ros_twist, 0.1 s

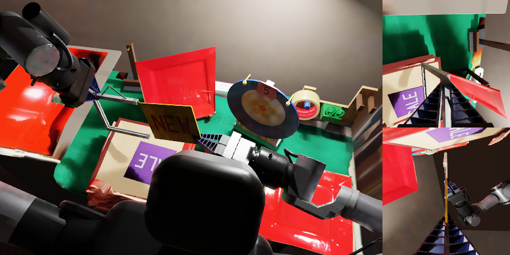R 310 46 219, 18 98 1, -97 18 16, 3. L 366 336 238, 38 -3 -92, 92 -4 38, 15. Camera -76 -40 843, 55 13 -83, 24 -97 0

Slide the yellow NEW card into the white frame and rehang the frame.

right_twist: {linear: {x: 0.005, y: 0.010, z: -0.013}, angular: {x: 0.06, y: -0.03, z: 0.01}}
right_gripper: {position: 0.000}
left_twist: {linear: {x: 0.000, y: 0.000, z: 0.000}, angular: {x: 0.00, y: 0.00, z: 0.00}}
left_gripper: {position: 0.000}
